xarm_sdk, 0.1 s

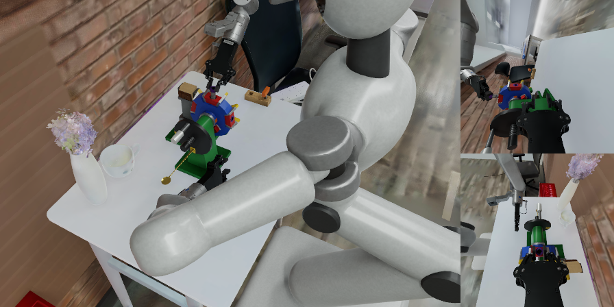R 412 -91 260, 3 71 -70, 100 1 6, 19. L 305 44 96, -1 -97 -23, -31 23 -92, 30. Camera -76 710 983, 32 -60 -73, -88 -47 0
right.set_servo_cartesian([411.9, -90.6, 259.8, 175.5, -45.3, 93.6])
right.set_gripper_position(230)
left.set_servo_cartesian([305.4, 44.4, 96.2, -104.2, -17.7, -176.3])
left.set_gripper_position(367)

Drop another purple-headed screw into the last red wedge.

right.set_servo_cartesian([411.8, -90.4, 256.1, 175.9, -45.1, 93.4])
right.set_gripper_position(0)
left.set_servo_cartesian([305.5, 44.5, 96.0, -104.3, -17.6, -176.2])
left.set_gripper_position(381)
